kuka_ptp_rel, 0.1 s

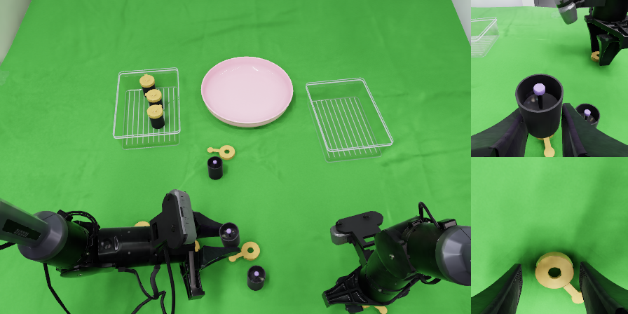R joints 22 98 -35 -5 29 6, 218 -221 12, 2 1 -100, 33 -94 0, 49. L joints -26 114 -33 50 -59 -8, 271 0 91, 29 -89 -36, -96 -28 -7, 26. Camera 9 -25 688, 57 4 -82, 6 -100 0

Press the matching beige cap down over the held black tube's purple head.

R: PTP_REL {A1 0.43, A2 -1.14, A3 0.56, A4 -1.01, A5 -0.17, A6 0.70}
R: GRIP(50.0)
L: GRIP(12.8)
